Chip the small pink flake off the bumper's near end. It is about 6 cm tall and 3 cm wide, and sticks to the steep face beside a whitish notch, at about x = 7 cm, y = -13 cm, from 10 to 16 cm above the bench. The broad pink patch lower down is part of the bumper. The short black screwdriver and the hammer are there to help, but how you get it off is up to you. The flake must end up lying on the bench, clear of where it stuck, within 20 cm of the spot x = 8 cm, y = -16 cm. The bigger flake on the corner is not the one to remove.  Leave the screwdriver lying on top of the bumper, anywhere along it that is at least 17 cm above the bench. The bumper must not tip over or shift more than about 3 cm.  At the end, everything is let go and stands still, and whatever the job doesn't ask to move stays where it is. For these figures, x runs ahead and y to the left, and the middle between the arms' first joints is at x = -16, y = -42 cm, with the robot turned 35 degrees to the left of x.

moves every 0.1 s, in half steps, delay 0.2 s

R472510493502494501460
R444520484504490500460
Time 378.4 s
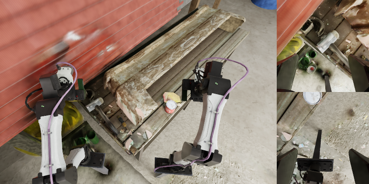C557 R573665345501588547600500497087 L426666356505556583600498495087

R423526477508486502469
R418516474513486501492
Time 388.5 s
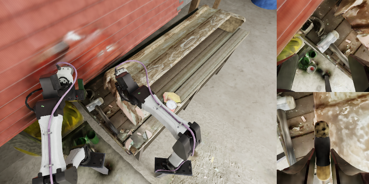C557 R488680364467568566588496548025 L426666356505556583600498495087

R532482553495488504490
R529478554499488506490
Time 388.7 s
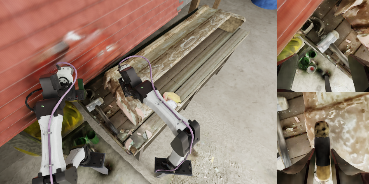C557 R493680370469571563588496548025 L426666356505556583600498495087

R528480553501488507490
R518482545501488507490
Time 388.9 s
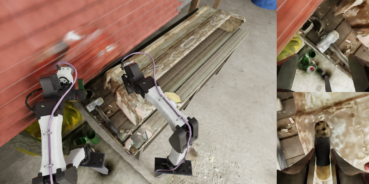C557 R496680374469572563588496548025 L426666356505556583600498495087

R513486537501488507490
R503484523502488508490
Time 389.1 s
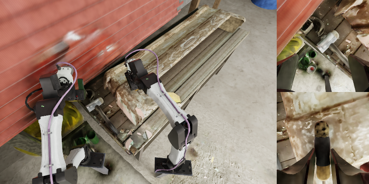C557 R500681380469572562588496547025 L426666356505556583600498495087

R498486515502488508490
R497486514504490509490
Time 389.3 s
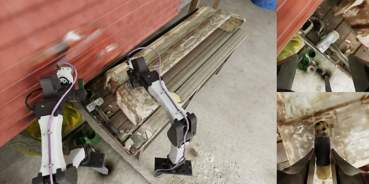C557 R501682382469572562588497548025 L426666356505556583600498495087

R495492518504490509490
R495492518504492509490
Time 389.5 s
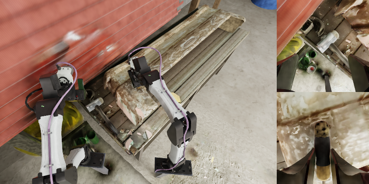C557 R502682383469573561588497548025 L426666356505556583600498495087

R493494517504492509490
R489496515507492508490
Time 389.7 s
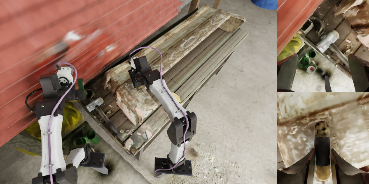C557 R503683384469573561587497548025 L426666356505556583600498495087

R489498515507492508490
R491502516507492508490
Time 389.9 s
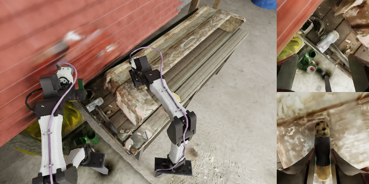C557 R504684385469573560587497548025 L426666356505556583600498495087

R492500514504492509490
R491496511504492509490
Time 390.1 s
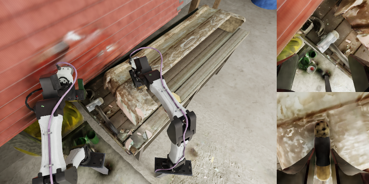C557 R504684385469573561587497549025 L426666356505556583600498495087

R491496508503492506490
R490496506503492506490
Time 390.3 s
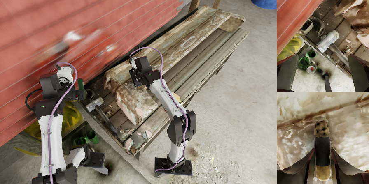C557 R504685386468572561587498549025 L426667356505556583600498495087

R490498506503492506490
R490498506503492506490
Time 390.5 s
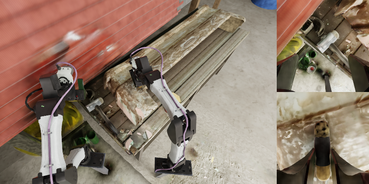C557 R504685386468572561587498549025 L426667356505556583600498495087

R491498504503494506490
R495498501501496505490
